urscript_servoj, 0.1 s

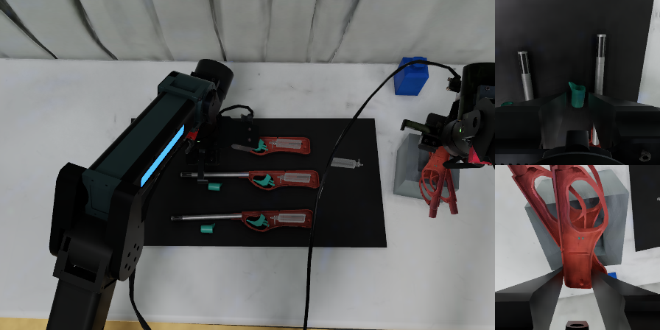R joints -6 123 89 -37 4 11, 480 -309 112, 33 -10 -94, 29 96 0, 30. L joints -17 152 122 -55 -2 72, 497 107 19, 10 1 -99, 99 1 10, 24. Camera 140 -6 853, 36 4 -93, 4 -100 -2
servoj([-0.0965, 2.1384, 1.5599, -0.6392, 0.0669, 0.1913]) # right
rq_move(164) # right
servoj([-0.3018, 2.6585, 2.1360, -0.9527, -0.0391, 1.2593]) # left
rq_move(180) # left

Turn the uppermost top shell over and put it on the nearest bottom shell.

servoj([-0.0951, 2.1324, 1.5658, -0.6497, 0.0674, 0.1927]) # right
rq_move(195) # right
servoj([-0.3028, 2.6525, 2.1435, -0.9652, -0.0392, 1.2584]) # left
rq_move(162) # left
